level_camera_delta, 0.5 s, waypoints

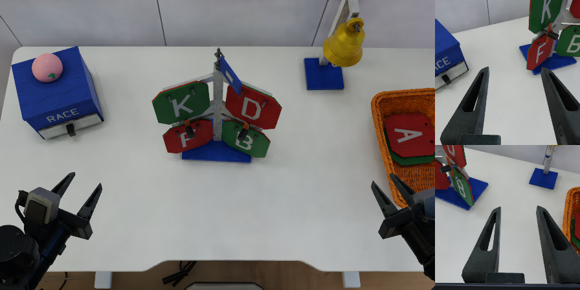R 302 764 223, -36 26 90, 93 0 37, 36. L -239 763 222, 36 26 90, 93 -1 -37, 53. Camera 1035, 0 93 36, 100 0 0

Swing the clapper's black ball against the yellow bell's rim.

done
